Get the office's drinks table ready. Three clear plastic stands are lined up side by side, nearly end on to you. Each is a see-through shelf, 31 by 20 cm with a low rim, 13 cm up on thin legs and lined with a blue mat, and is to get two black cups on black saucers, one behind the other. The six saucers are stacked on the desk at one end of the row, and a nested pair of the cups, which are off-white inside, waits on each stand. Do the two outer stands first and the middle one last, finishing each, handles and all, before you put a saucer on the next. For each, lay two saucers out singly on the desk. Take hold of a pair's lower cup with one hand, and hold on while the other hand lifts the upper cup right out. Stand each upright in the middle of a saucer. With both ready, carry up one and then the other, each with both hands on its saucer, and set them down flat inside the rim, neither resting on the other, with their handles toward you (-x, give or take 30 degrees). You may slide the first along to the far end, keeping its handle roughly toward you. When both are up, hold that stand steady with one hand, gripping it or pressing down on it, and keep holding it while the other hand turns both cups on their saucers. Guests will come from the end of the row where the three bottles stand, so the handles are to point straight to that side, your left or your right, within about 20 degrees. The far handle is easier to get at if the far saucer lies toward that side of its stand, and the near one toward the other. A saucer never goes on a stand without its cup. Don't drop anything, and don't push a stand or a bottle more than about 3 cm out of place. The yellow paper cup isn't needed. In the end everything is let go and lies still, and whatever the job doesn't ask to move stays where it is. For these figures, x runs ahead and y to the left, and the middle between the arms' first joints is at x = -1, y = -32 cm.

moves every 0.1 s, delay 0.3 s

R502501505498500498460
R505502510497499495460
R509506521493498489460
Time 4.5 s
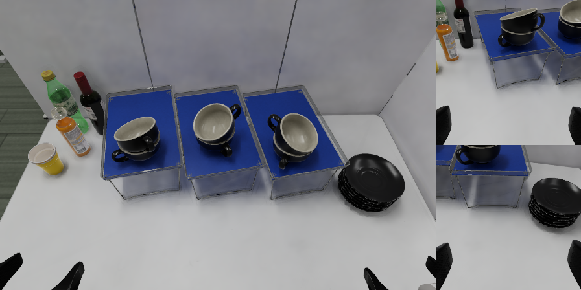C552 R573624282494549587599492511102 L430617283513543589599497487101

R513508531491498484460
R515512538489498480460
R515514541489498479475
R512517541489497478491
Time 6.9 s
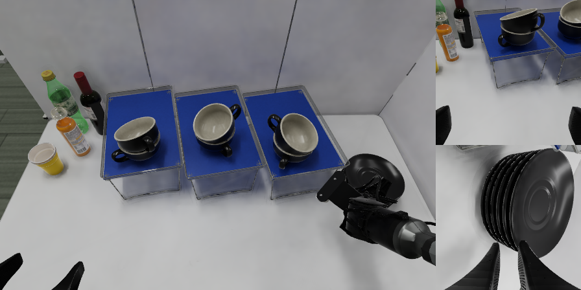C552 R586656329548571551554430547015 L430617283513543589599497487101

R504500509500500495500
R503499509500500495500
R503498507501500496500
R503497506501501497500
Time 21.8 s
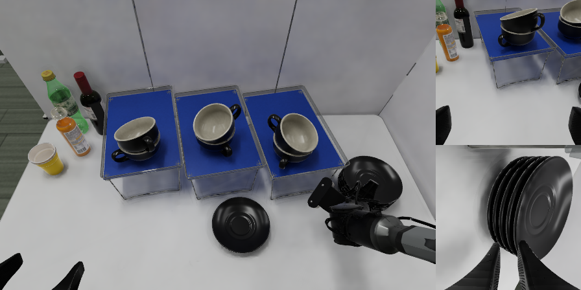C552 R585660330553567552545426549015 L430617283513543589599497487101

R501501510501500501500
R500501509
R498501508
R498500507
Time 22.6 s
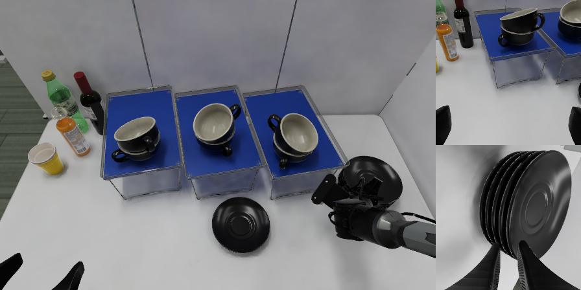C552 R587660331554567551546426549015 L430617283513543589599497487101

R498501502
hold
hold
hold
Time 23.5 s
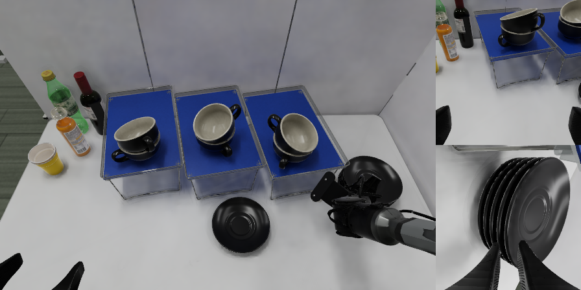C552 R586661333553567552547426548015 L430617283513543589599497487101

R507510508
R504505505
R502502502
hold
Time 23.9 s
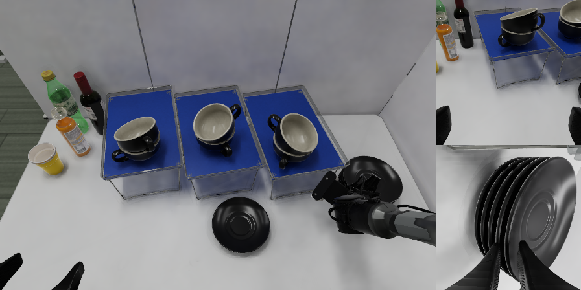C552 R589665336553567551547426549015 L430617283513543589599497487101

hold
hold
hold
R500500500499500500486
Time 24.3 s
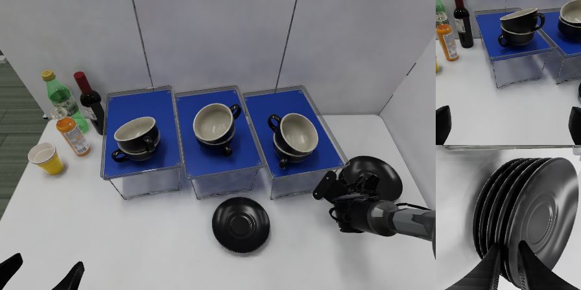C552 R590666336553567552547426548015 L430617283513543589599497487101

R501500500499500500486
R501500500499500500495
R500500500499500500495
hold
R498494498502500497496
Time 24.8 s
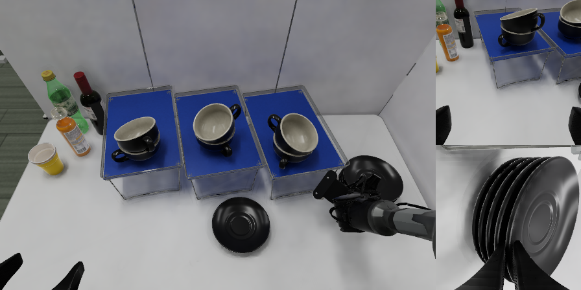C552 R590666337553567552547426548006 L430617283513543589599497487101

R497488497506499494496
R497477495510500490496
R496468494515500486496
R498470496513500488496
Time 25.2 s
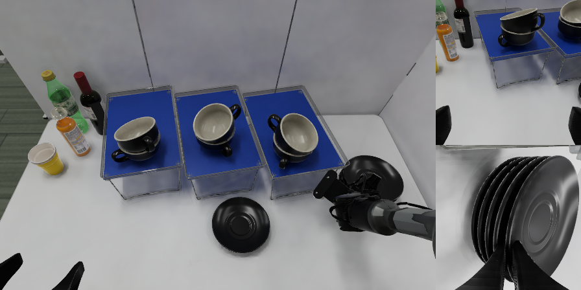C552 R590665336554567552547425548006 L430617283513543589599497487101

R501477498510501491497
R503482500507501495497
R505485500506502496497
R504487499505501496497
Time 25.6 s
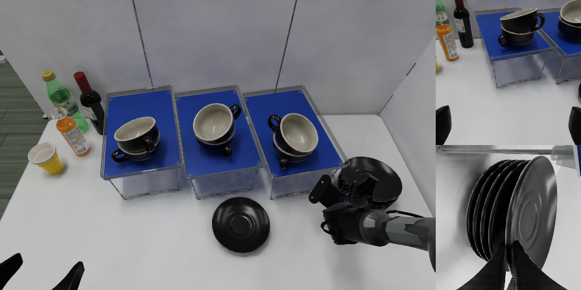C552 R587661335558557557539418542005 L430617283513543589599497487101

R504487499505501496497
R504487500505501497497
R504489500504501497497
R502493500503501498497
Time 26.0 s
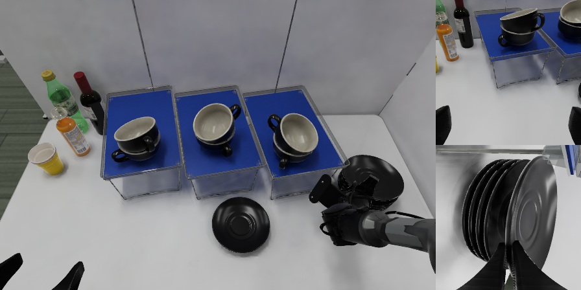C552 R588660335560555558538417541005 L430617283513543589599497487101

R501497500
hold
hold
hold
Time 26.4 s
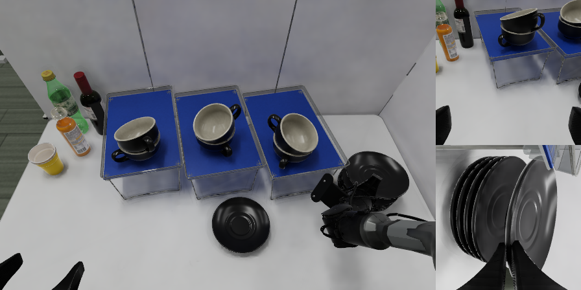C552 R589657335562551560536414537005 L430617283513543589599497487101

hold
R500501492
R501501484
R498501471500499501497
R495501463501498502497
R493501459
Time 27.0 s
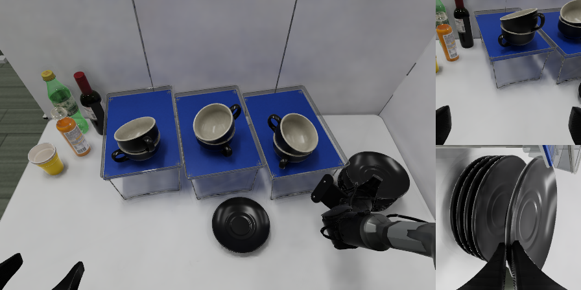C552 R588657333561551560535414537005 L430617283513543589599497487101

R488499460502498503497
R482497461502497503497
R478496462502496503497
R485498472501498502497
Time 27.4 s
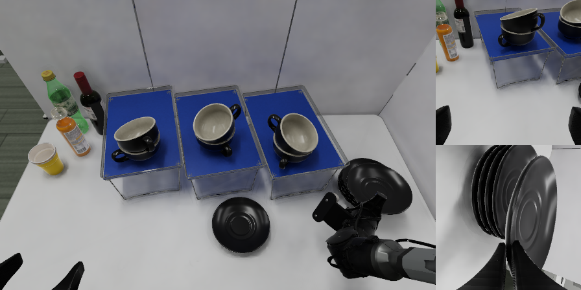C552 R586657322558551563535414538005 L430617283513543589599497487101

R481503477499497503497
R474506480498495503497
R466508478496493504497
R475507483497495503497
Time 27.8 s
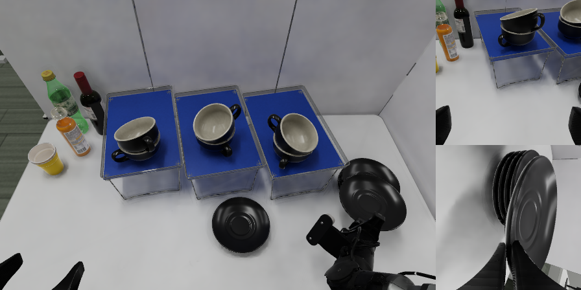C552 R578655312552551568535414537005 L430617283513543589599497487101

R476513487496495501497
R472518491495494499497
R465523491493492498497
R472520493494494499497
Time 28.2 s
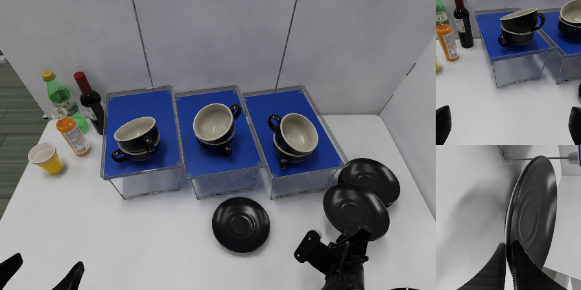C552 R569657306544555571534416543005 L430617283513543589599497487101

R470522495494494500497
R468524497494494500497
R467524498495495500497
R473526499496495501497
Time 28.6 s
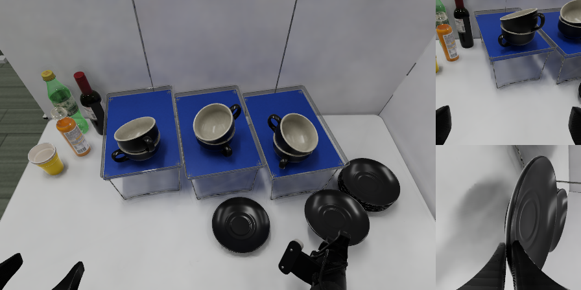C552 R559662304539557572528418550005 L430617283513543589599497487101

R480527499497496501497
R489529499497498501497
R493530499
R496524499
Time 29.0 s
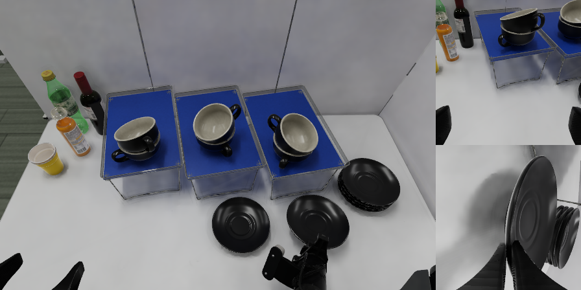C552 R551669304535559573525419554005 L430617283513543589599497487101

R498517499
R499512497
R499511496497501500497
R499511495496501500497
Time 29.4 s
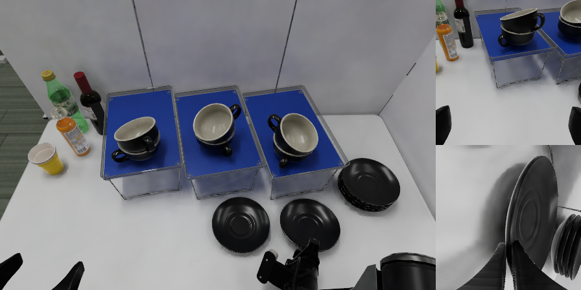C552 R549675305534559573524419554005 L430617283513543589599497487101

R500510495496501500497
R500510495495500499514
R500510495495500499511
R500509495496500500507
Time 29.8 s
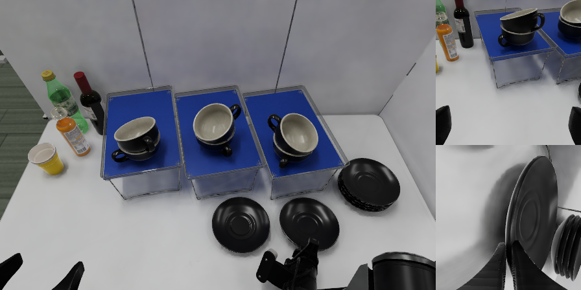C552 R549675305534558574525418552005 L430617283513543589599497487101

R500505497
R501503498
hold
R499496495
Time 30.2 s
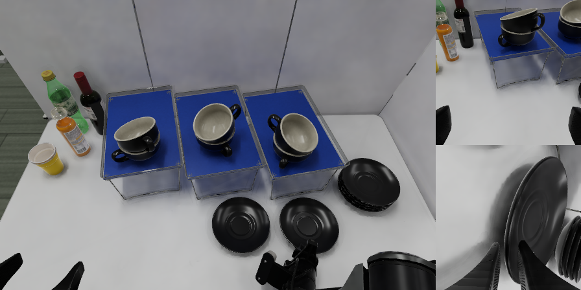C552 R549677304534560572524420555015 L430617283513543589599497487101

R497490490
R494484485
R493479483
R496482489
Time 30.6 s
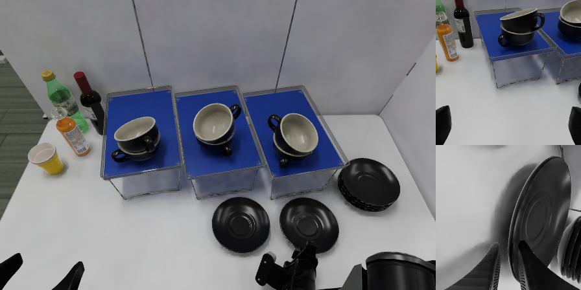C552 R548677303534561572525421556015 L430617283513543589599497487101

R499488495
R501493499
R501494501
R500494501
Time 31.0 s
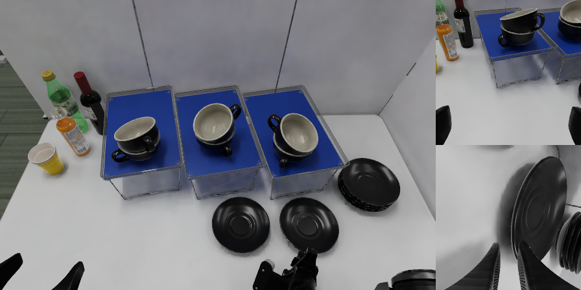C552 R546673298534562571525421556015 L430617283513543589599497487101

R500495502
R500496501
R500498501
hold
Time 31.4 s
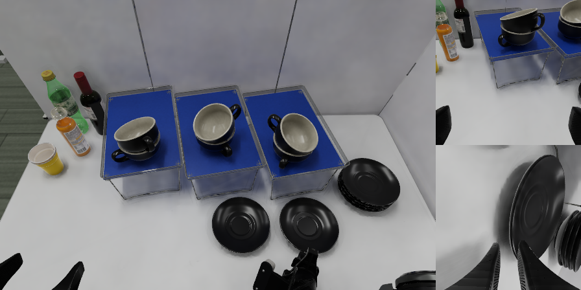C552 R546672298534561571525421556015 L430617283513543589599497487101

hold
hold
R499495502499502502515 L504501506500502500460
R498491504499504504515 L507502513500504499460
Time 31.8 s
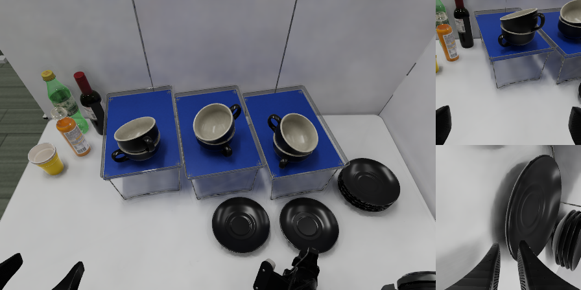C552 R546672298534561572525420555015 L430617283513543589599497487101

R496484509498507508508 L514504525499507498460
R497480513498509510500 L521505534499510497468
R497480514498510511500 L523505534500511496481
R497479514498510511500 L525504535500511496493
